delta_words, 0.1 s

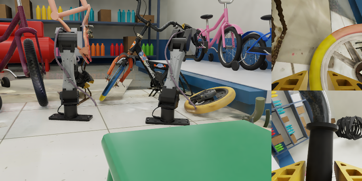R 291 -88 1540, -32 -56 76, 44 -80 -41, 35. L -281 251 1418, 47 49 73, 75 -66 -4, 23. Camera 361, 0 20 98, 100 -1 0

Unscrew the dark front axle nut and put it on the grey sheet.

R right 21 down 19 away 7 tipnear 2 cw 2 tipleft 1 close 35 L right 34 up 27 near 24 tipaway 3 tipright 10 close 1
